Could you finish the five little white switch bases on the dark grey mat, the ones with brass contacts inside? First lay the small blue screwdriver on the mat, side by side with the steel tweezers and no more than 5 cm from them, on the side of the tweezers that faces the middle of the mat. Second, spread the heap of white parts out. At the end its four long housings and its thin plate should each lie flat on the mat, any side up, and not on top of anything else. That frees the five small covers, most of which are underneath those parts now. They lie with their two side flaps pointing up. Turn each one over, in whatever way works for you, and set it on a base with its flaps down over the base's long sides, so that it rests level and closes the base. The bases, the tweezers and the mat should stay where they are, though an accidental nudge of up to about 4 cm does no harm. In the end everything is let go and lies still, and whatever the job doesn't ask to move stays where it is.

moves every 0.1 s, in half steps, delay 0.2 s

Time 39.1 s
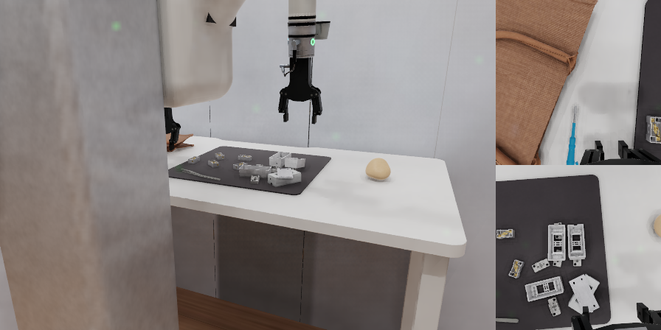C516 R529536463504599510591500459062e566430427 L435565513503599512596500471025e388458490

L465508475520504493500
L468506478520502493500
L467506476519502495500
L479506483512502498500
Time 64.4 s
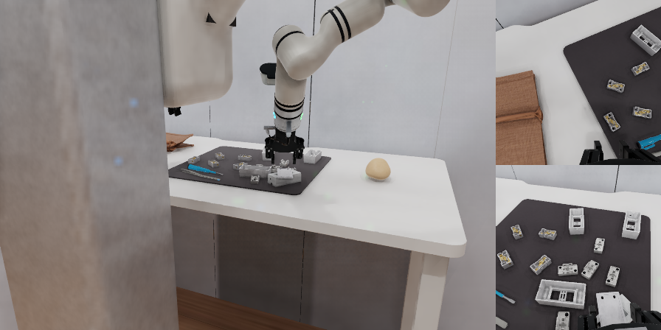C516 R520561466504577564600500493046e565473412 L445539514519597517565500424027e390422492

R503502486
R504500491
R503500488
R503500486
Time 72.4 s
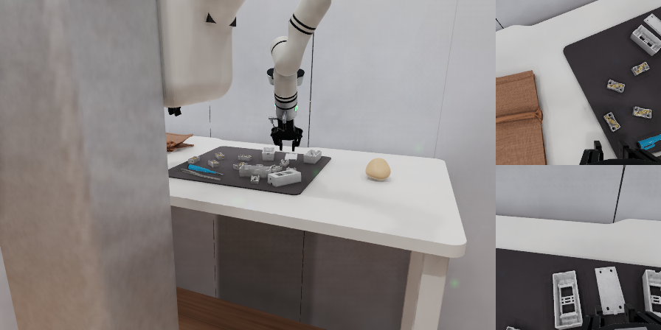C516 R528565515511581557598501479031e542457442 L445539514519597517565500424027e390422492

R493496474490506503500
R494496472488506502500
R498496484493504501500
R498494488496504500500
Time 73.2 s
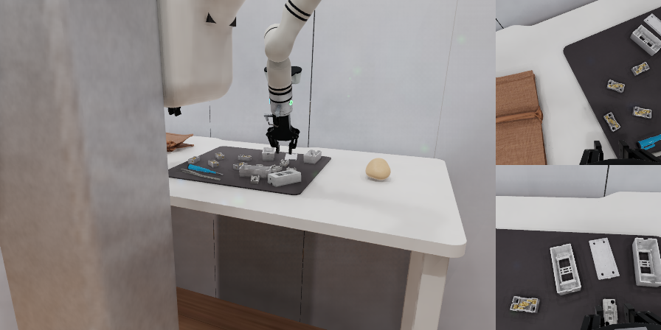C516 R524565504513589545596501472031e541451444 L445539514519597517565500424027e390422492

R499496491490508503500
R498496495490508503500
R499496493490506503500
R497498492490508504500
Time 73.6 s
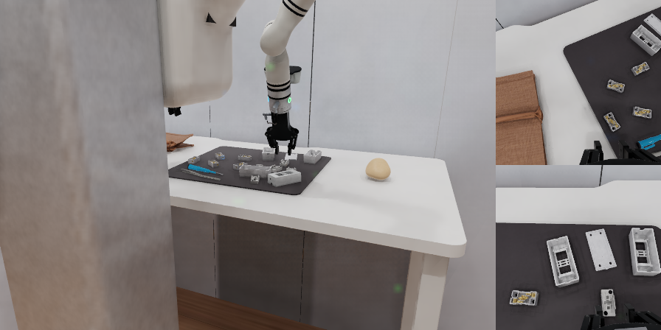C516 R524564501513592538595500468031e540449445 L445539514519597517565500424027e390422492

R498498495493504501500
hold
hold
hold
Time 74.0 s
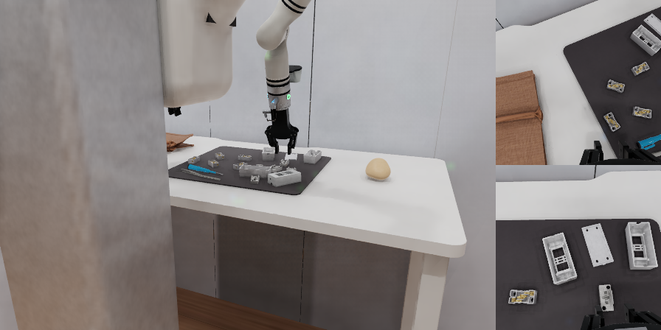C516 R524564500513594532594499465031e539448446 L445539514519597517565500424027e390422492

hold
R504518510501500503500
R509534521
R509536516
R500530511
R499526508
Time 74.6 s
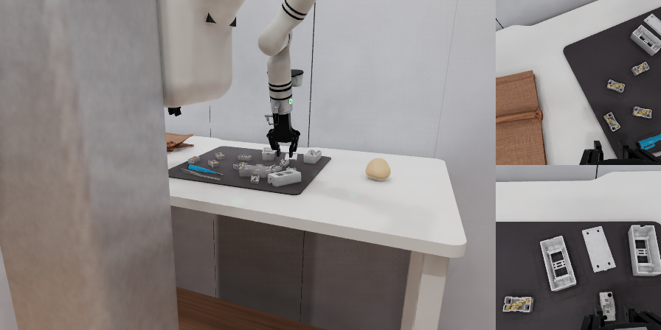C516 R525568503512594533594500465031e538452445 L445539514519597517565500424027e390422492

R500524506
R499516502499502502478
R497510501499502502478
R499504502500502500488
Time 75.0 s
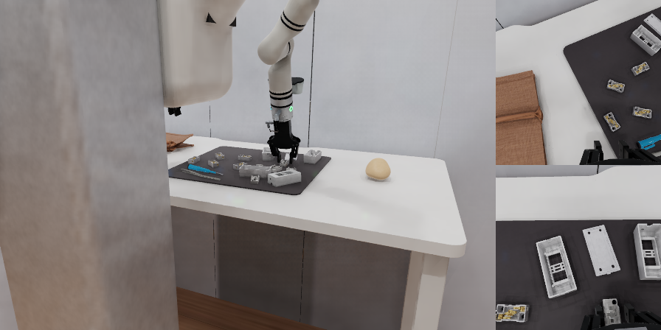C516 R526572505512594532594500465026e536458444 L445539514519597517565500424027e390422492

R500502500500500500490
R500502500500500500490
R500502500500500500490
R500478500
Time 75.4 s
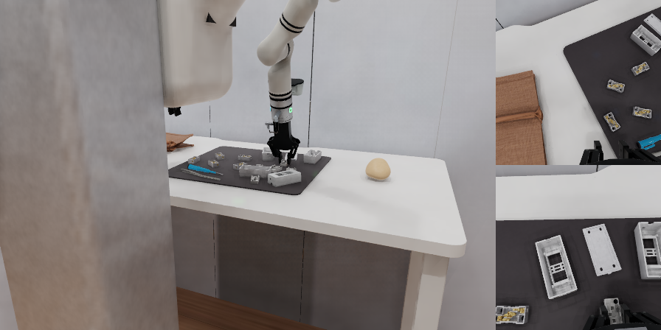C516 R525573505512594532593500464020e535458444 L445539514519597517565500424027e390422492

R500456500
R505464504
R509484506
R504496501
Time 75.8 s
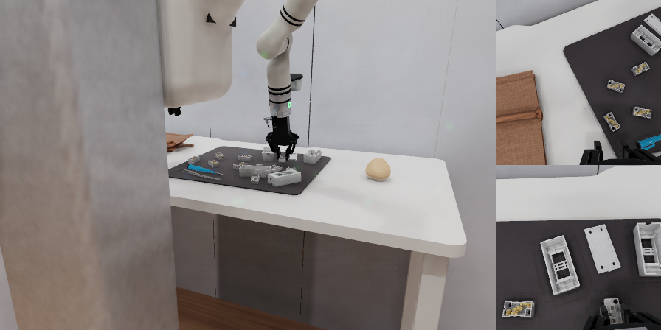C516 R525569505511594532593501464020e537455445 L445539514519597517565500424027e390422492

R504498501
R504498501
R504498501
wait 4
R490482492498502516490 L520488482500500483500
R478464485496504531490 L542478465500502468500
R490460487497506529490 L544472455500502468525
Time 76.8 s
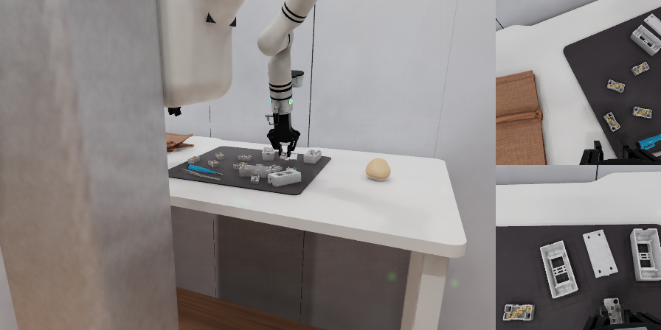C516 R524567505509594531594502465020e539453444 L446538514522596517565499424027e389423492

R496466488497506525490 L544472455501502475525e442536477
R491468486497506525490 L547472452501504477515e444548478
R499482491497506514490 L522490466497498486500
R499484491497504514490 L523488468499500487500
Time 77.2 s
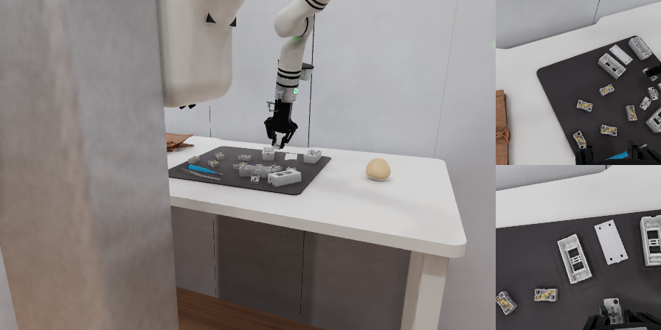C516 R519559502490595529591520463020e550449440 L457532506543589518562486423050e379426488

R486474488496502520490 L541476462502502479500
R491472484496506522490 L550472451500504474500
R498484488497504514490 L529486466498502484500
R493478486496504520490 L528486468499500480500e467554474
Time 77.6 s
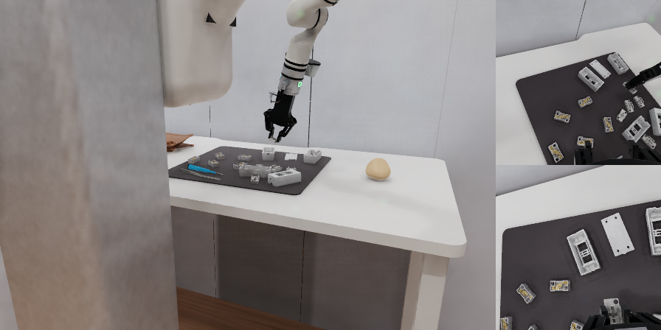C516 R516553500477593527586533460020e557449435 L466527497556581518558477422052e372435484

R479464483494504530490 L543476461501500470500e455578456
R495478485494506519490 L529486464497500480500
R495478481494506521490 L522488472496500477500
R478458480496506533490 L529482477501502466500
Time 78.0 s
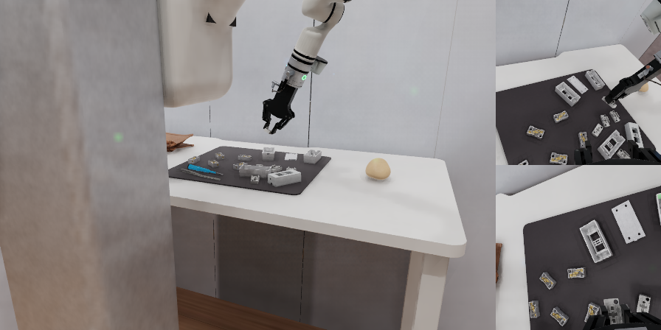C516 R514548498465590525580543459020e561451431 L472524492567572518554469421052e366444478

R481456477492508536490 L523486475499502461500
R483460474492506536490 L520488478498500462500
R479458477492506536490 L519492480497500464500e484554444
R480460475492506536490 L522490478498500462500
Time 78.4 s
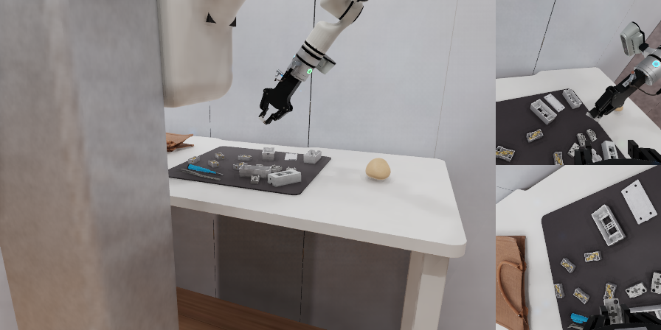C516 R509539494446580524567559455020e566454425 L478520487583554516543458420052e360454469

R477458478491506538490 L517490483499500461500
R474458474491506538490 L516490483499502461500
R471456475494504536490 L512492487500502463500
R471456475493504538490 L511494489500502463500e533548504
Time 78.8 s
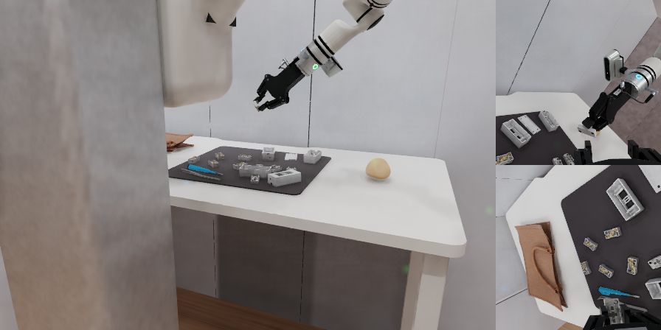C516 R504529490427565523548572450020e567460419 L482517483595529515528448419052e360465460

R474460479493504534490 L507496492499502465500e539546511
R479468483493504527490 L508494497499502470500
R481472488495504524490 L509494495501502477500
R488486493499502514490 L507498494501500487500
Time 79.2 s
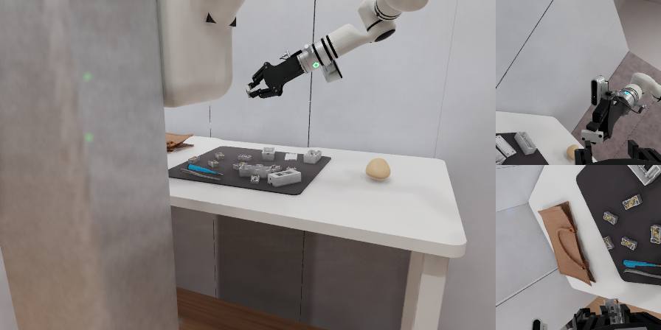C516 R499520485414546523528579445020e567465415 L483515481599504513513443419052e366475460

R490488494500500511490 L506498496500500489500
R491484494497502512490 L503498497501502487500
R491484494497502512490 L504498495500502489500
R491486494497502512490 L504496495500502489500
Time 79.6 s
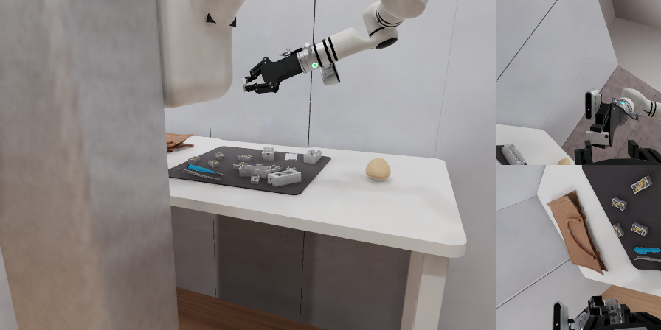C516 R497516484410537523519581444020e567468414 L484515481599493513507442419052e371481459

R491486496499502513490 L504498495500502489500
R491488494500502511490 L503500497501500492500
R491488494498500510490 L504498495501500492500
R493490497500500506490 L501498496500502494500e516508509
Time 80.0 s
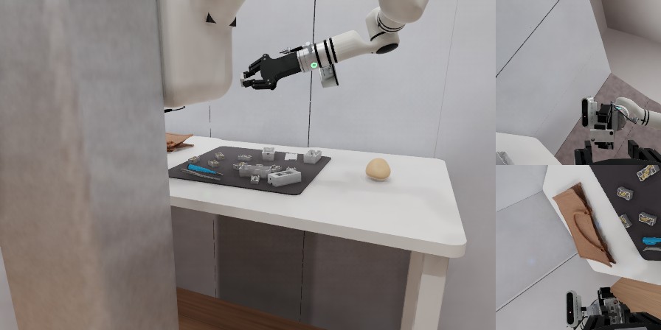C516 R495513483408531524512581443020e566470413 L485514480598485513502442418052e375484459

R496496500 Le511502511
hold
hold
hold
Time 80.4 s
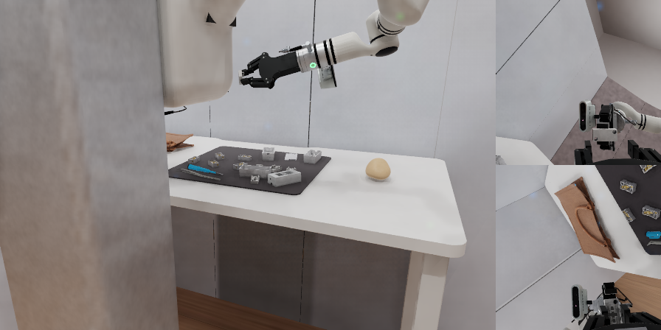C516 R494512482407528523510581442020e566471412 L485514480598482512499442418052e377486459

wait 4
L519492506
L539482511499498502500
L539482509
L528490505
L519496506
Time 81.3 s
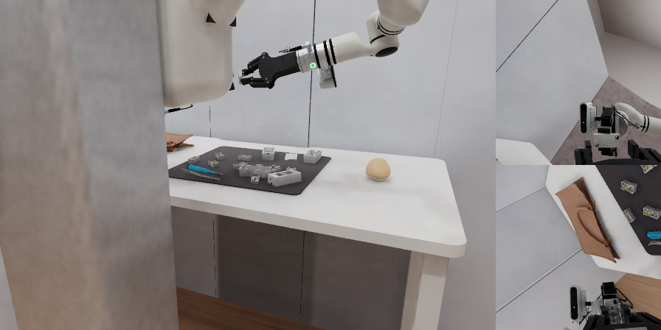C516 R494512482407527524509581443020e566471412 L490512481598483512500442418052e378486460

L514494503
L506498502500498500477
L504498501500500500477
L501500503500500500486
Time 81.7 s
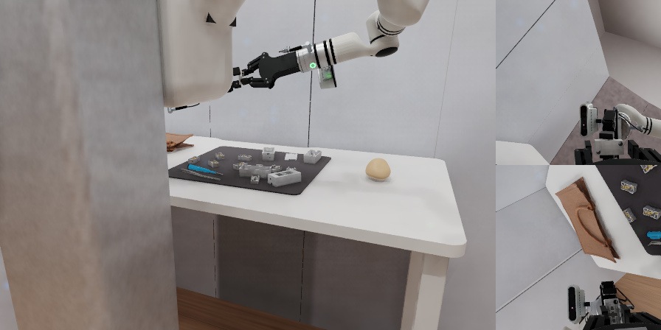C516 R494512482407527524509581443020e566471412 L493512481598483512500442418048e379486461

L501498503500500500494
R500500500500500500514 L500498500500500500494
R500500500500500500512 L500498500500500500494
R521494496498500499508 L479504498500500500504
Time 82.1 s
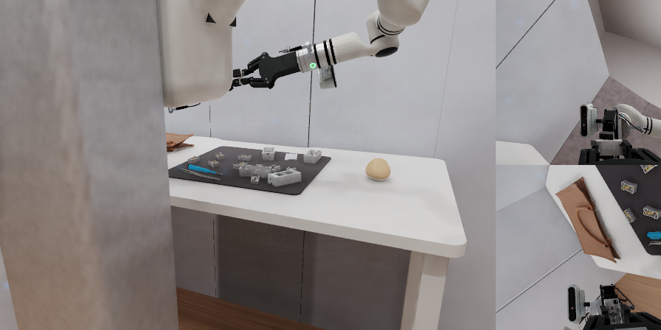C516 R494512482407527524509581443021e566471412 L493512481598483512500442418036e379486461

R543488489 L457508496
R545518494502500484500 L458536507502498516500
R536552497504498469500 L471558519504498532500
R533566498502498468500 L475566525504500532500
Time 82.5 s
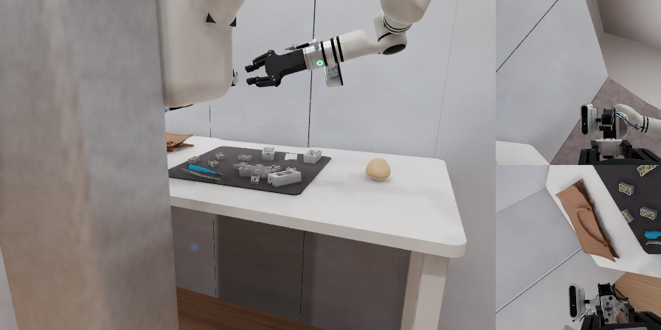C516 R499511481407529524511581442031e567470411 L489513481598485512501443418036e377485461

R534566501502500473500 L473566526502500527500
R532568500501500475500 L475568525503500525500
R522542500501500486500 L485542516502500516500e501488518
R522542500501500486500 L485542516502502516500e503488520
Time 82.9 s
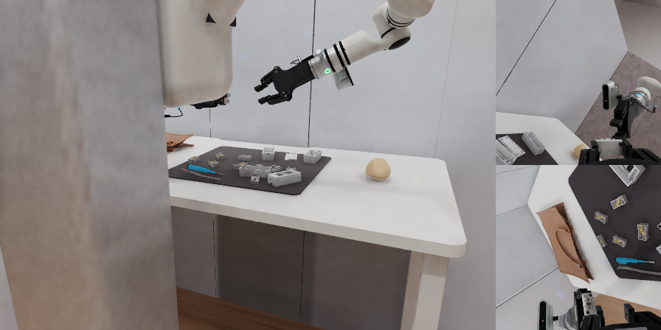C516 R506526481416549524530578444031e568468411 L483528487599507513515447417036e373480464

R526558500502498479500 L481556520502502522500
R530570499501498477500 L475568525503500525500
R517544500501500486500 L483544515502500516500
R517542500501500481500 L485546516503500520500
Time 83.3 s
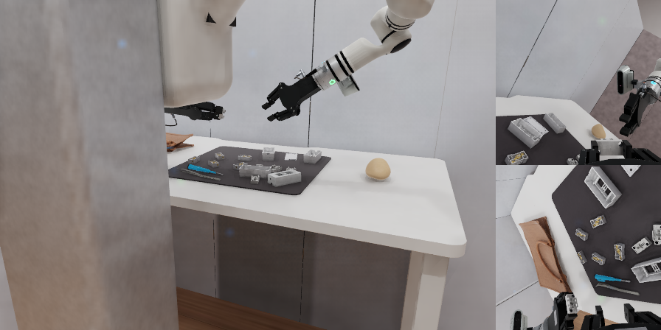C516 R511536481422558524538574445031e568468411 L480537491597518513521450416036e373478467

R525558497502498473500 L481558520503502529500
R524544499503498477500 L483544517504502523500
R520534499501500475500 L486534514503500525500
R523538501503500467500 L485540511504500534500
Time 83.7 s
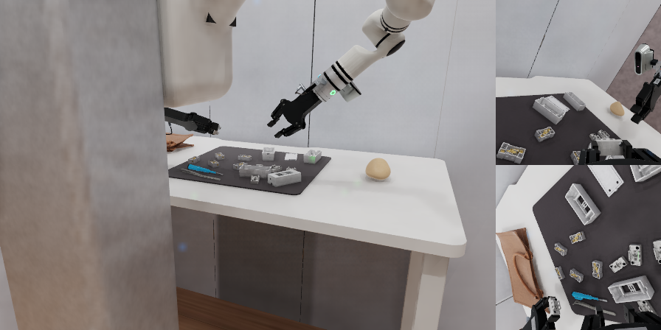C516 R515547480432570524551568447031e568468411 L476548495593535513529456415036e373474470

R523534503506496464500 L486534514505500536500
R520528504506496464500 L488528514505500536500
R517522505506496464500 L490526513505502536500
R519520507507496462500 L490526513505502536500
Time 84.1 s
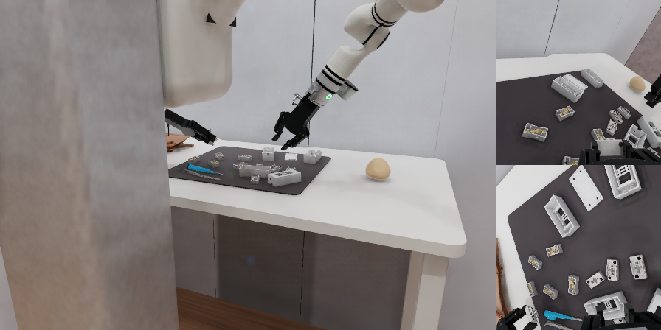C516 R519555480449583524564555447031e570465411 L473555497582555515538466414036e372470474

R511508511507496477500 L495512507504500521500
R506504511506494479500 L498510506504500521500
R514514503502498473500 L492520503502500527500
R504506506504492478500 L501510503503502520500
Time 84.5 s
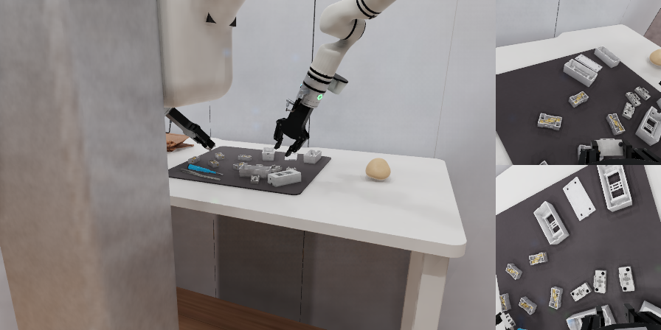C516 R522559480468591526575541449031e570460415 L471560499569571517544478413036e374466478

R501504507505494476500 L501508503504502523500
R506510500503496467500 L499510502504500532500e536514517
R499508504504492463500 L504506500505502536500e553520519
R496506505506494464500 L505508493503500536500
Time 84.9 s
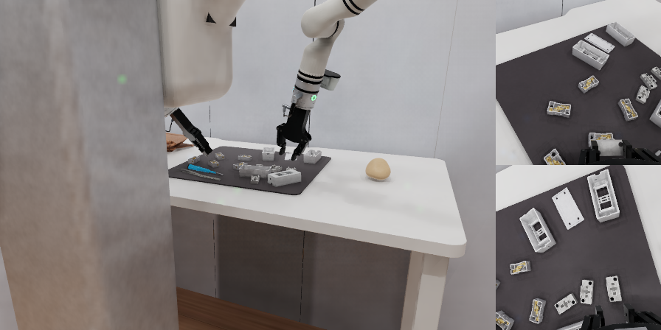C516 R525562480486595527582527449031e567458421 L469563501553583519547489413036e380466482

R496508500503494465500 L506508496503502520500
R496510500503494465500 L510508496
R492504503502494479500 L498508499
R490500503500496496500 L499504497
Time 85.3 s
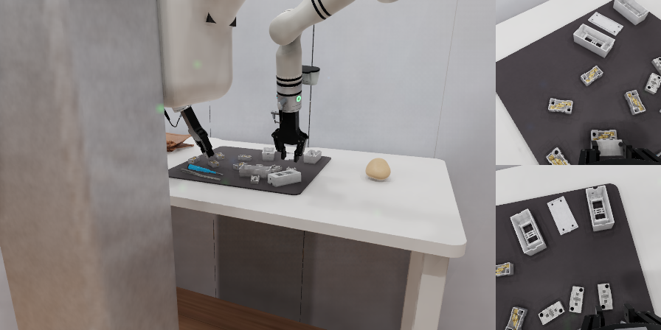C516 R526564480514594530587502451031e558461430 L470565501537591521548500412036e389469486

hold
hold
hold
hold
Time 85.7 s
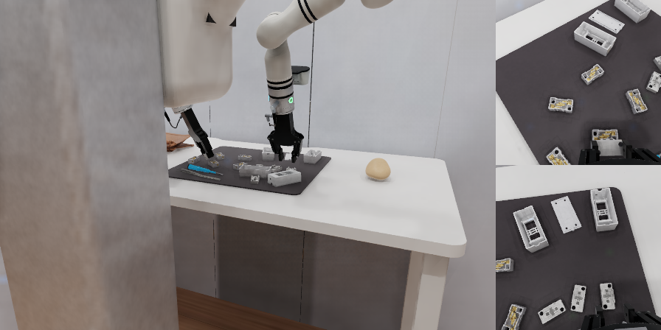C516 R525564481515594530588501453031e554462432 L470566500537591520548500412036e390469486

R509516510 L502508501
R513532520501500498500 L506512502497500501500
R509534516 L510512502
R501530513 L512508503
R501526509 L510506502
R501524507 L507504503
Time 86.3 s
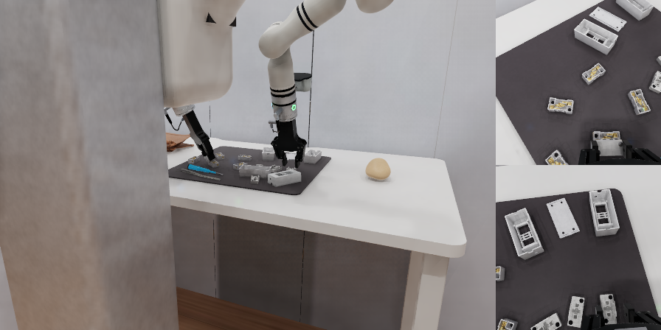C516 R528570485516594531588500453031e552465433 L471568501536591520548500412036e392470486

R499516504500500500479 L507502503
R496508500500500500479 L506500500
R496504499500498500487 L506500500
R496502499500500500490 L506502502
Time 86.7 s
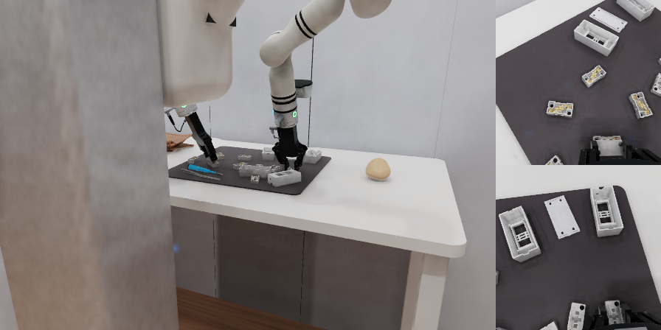C516 R528573486517594531588500453021e551467433 L472569502536591520548500412036e393470486

R496502499500500500490 L506502502
R496502499500500500490 L506500500
R496480499 L506500500
R496456499 L506500502
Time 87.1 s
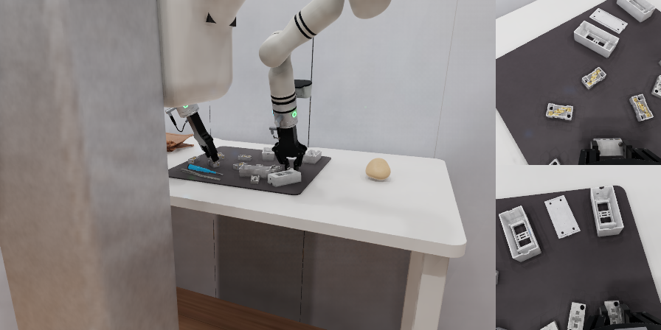C516 R528573486517594531588500453020e551466433 L473569502536591520548500412036e394470487

R496450500501500513490 L504500501500500500509
R495456496502500527490 L504500501
R501460492503502531490 L504500501500500500514
R504460491503504529490 L502500501500500500514
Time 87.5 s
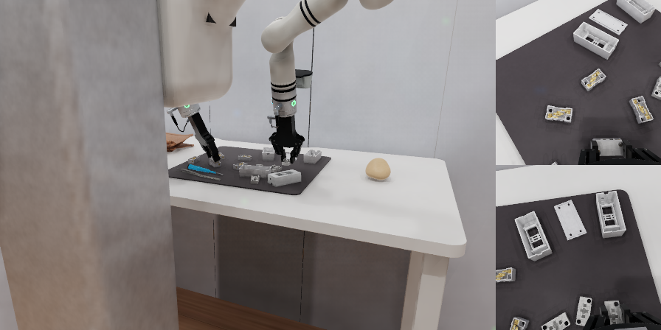C516 R525565485509595531589507454020e556462431 L474569503536591519548500412036e395470487

R501460492503504531490 L501486498500500500509
R500460489503504531490 L501472498
R501460492503506531490 L487456495
R499460491503504531490 L470446488e457482496
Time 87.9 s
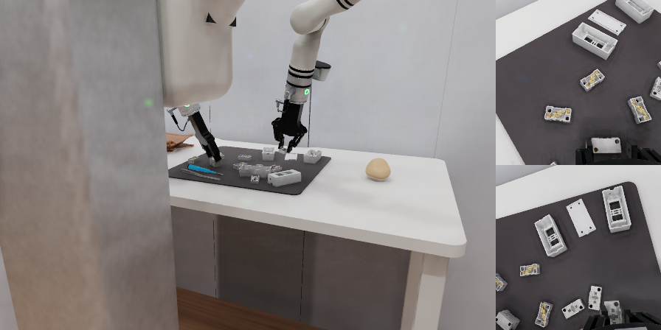C516 R523557484487594532584528454020e567455422 L474568502536591519548500412049e395470487

R504476495501506518490 L475468492e467492491
R512496498500506504490 L488492497
hold
hold
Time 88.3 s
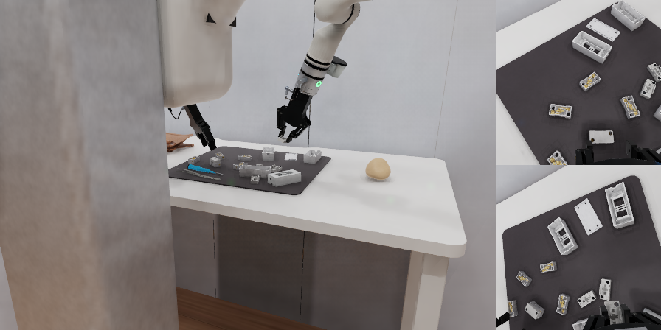C516 R522551482472590534577542453020e573451415 L471560500536591520548500412049e390467487

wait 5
R494482498501500513490 L513482490498504484500
R490466494502502527490 L526462478495506470500
R500460496501506530490 L527454474494506465500
R500466489498506532490 L530454473495508464500
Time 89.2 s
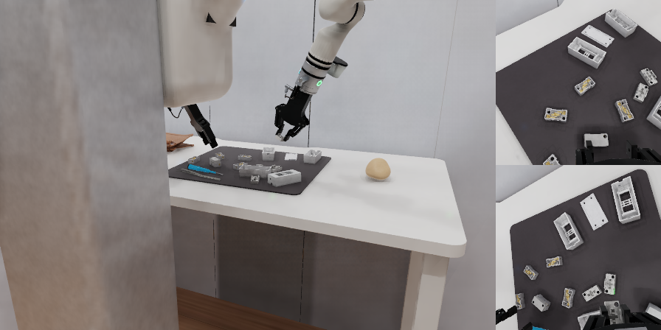C516 R520548482465587535575548455020e574452412 L473557499543588518546495411049e386466486

R497468486497506533490 L530454473495508464500
R495470481497506533490 L528454473494508465500
R488470480497504533490 L528454473494508465500e474488485
R487470484499502534490 L527454474494508465500e487480499
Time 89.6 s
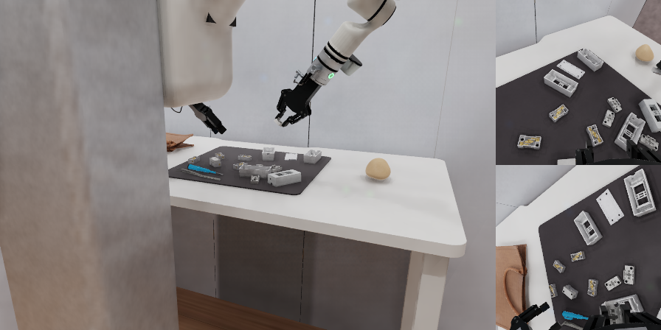C516 R519538481445574538559567455020e576457401 L481545492569572510535479409049e376463481

R486468486499504534490 L527456474493504465500
R485468483499504534490 L530452478494508465500
R484464485500502532490 L533450477495510464500e531482530
R486464488499502534490 L534448479499510465500
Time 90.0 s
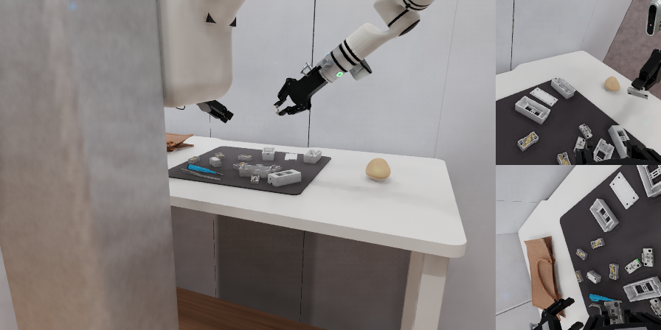C516 R517531479431561539544578455020e575463395 L487537487584555504525468409049e375460482

R485462490501500535490 L535450471497510464500
R485464490501502535490 L534450468495510464500
R482462491502502533490 L534452468497510464500
R485462490500500532490 L534450468497510464500
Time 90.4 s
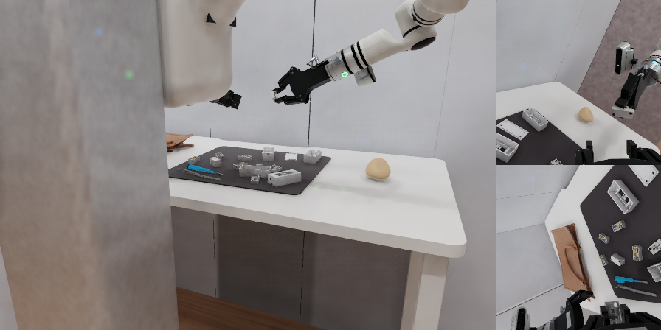C516 R515522477419542541523587456020e572469393 L493526482595531497510460409049e380461485

R485460490501500535490 L535450467495510464500e523558479
R486460492502502533490 L533452466495510464500e527564474
R487478495501500520490 L518474481498504478500
R494494498500500506490 L507494492500502494500
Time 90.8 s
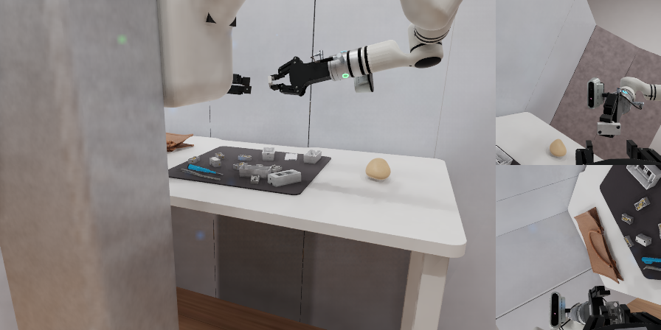C516 R513514475412522542502590457020e569474394 L500515476599505490493457410049e384469483

hold
hold
hold
hold
